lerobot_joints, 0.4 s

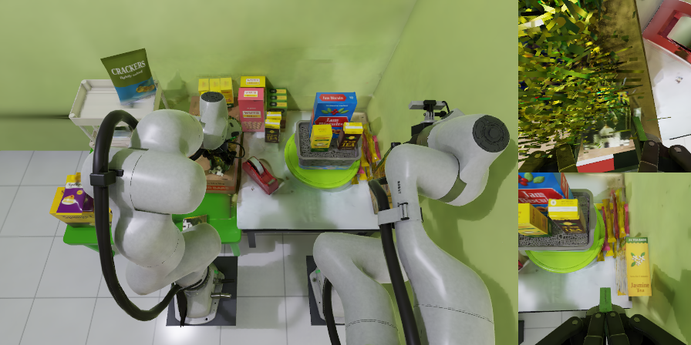R joints -9 -68 -19 -157 -9 117 -17, 294 -395 405, 47 0 -88, 0 -100 0, 0. L joints 29 -2 -39 -145 1 134 11, 410 183 117, -15 5 -99, -33 -94 0, 60. Camera -176 17 1143, 47 1 -88, 0 -100 -1
{"right_j1.pos": -9.4, "right_j2.pos": -68.3, "right_j3.pos": -18.7, "right_j4.pos": -157.4, "right_j5.pos": -8.8, "right_j6.pos": 116.9, "right_j7.pos": -16.7, "right_grip.pos": 0, "left_j1.pos": 29.2, "left_j2.pos": -1.9, "left_j3.pos": -39.3, "left_j4.pos": -144.7, "left_j5.pos": 0.9, "left_j6.pos": 134.5, "left_j7.pos": 10.6, "left_grip.pos": 66}

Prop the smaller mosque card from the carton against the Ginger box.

{"right_j1.pos": -9.4, "right_j2.pos": -68.3, "right_j3.pos": -18.7, "right_j4.pos": -157.4, "right_j5.pos": -8.8, "right_j6.pos": 116.9, "right_j7.pos": -16.7, "right_grip.pos": 0, "left_j1.pos": 29.0, "left_j2.pos": -4.8, "left_j3.pos": -38.9, "left_j4.pos": -147.4, "left_j5.pos": -2.1, "left_j6.pos": 134.0, "left_j7.pos": 12.2, "left_grip.pos": 54}
